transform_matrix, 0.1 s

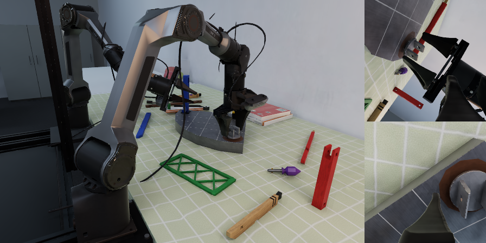R 404 -128 60, 5 3 -100, -98 -18 -6, 60. L 316 -25 148, 79 -53 -32, 46 16 87, 23. Camera -46 -676 337, 42 84 -34, 89 -45 0
right matrix: 0.182 -0.982 0.054 0.404 -0.983 -0.180 0.029 -0.128 -0.019 -0.059 -0.998 0.060; gripper: 0.060
left matrix: 0.411 0.461 0.786 0.316 0.833 0.160 -0.529 -0.025 -0.370 0.873 -0.318 0.148; gripper: 0.023

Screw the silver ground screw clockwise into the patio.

right matrix: 0.533 -0.844 0.055 0.404 -0.846 -0.533 0.016 -0.131 0.016 -0.055 -0.998 0.062
left matrix: 0.411 0.461 0.787 0.316 0.834 0.158 -0.528 -0.025 -0.368 0.873 -0.319 0.149
